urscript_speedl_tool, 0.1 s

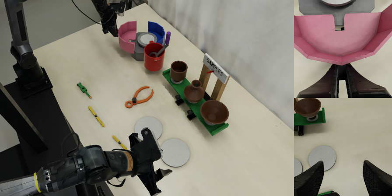R 44 655 242, 69 67 27, 36 0 -93, 56. L -142 759 890, 27 96 -3, -6 -1 -100, 10. Camera 870, 1 82 57, 100 -1 0

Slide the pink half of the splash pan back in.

speedl(in_tool([0.000, 0.000, 0.000, 0.00, 0.00, 0.00]), a=5) # right
rq_move(111) # right
speedl(in_tool([0.027, 0.006, 0.016, -0.02, -0.03, 0.00]), a=5) # left
rq_move(255) # left
